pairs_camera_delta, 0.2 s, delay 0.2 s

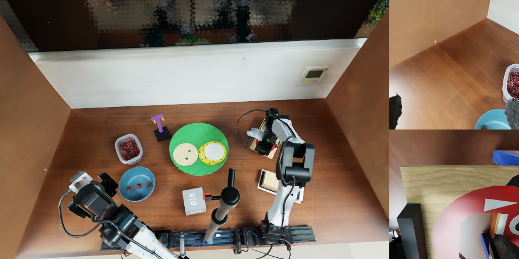R 348 96 1061, 4 53 85, 52 -73 43, 61. L -351 192 688, -70 -20 69, 61 -67 42, 90. Camera 1012, -2 -55 -83

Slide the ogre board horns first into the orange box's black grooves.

R: position x=+12 y=-20 z=+6 rotation rx=+0.1 ry=-0.1 rz=-0.1 grip=+1 | L: position x=+0 y=+0 z=+0 rotation rx=-0.1 ry=+0.0 rz=-0.1
